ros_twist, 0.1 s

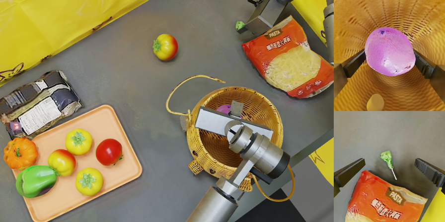R 597 -347 69, 28 11 -95, 38 -92 1, 86. L 398 -118 91, 24 -25 -94, -79 -62 -4, 68. Camera 287 146 1116, 21 -14 -97, -57 -82 0

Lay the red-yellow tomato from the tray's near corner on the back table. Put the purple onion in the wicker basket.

right_twist: {linear: {x: 0.000, y: 0.000, z: 0.000}, angular: {x: 0.00, y: 0.00, z: 0.00}}
right_gripper: {position: 0.087}
left_twist: {linear: {x: 0.000, y: -0.007, z: -0.013}, angular: {x: 0.00, y: 0.00, z: 0.00}}
left_gripper: {position: 0.065}
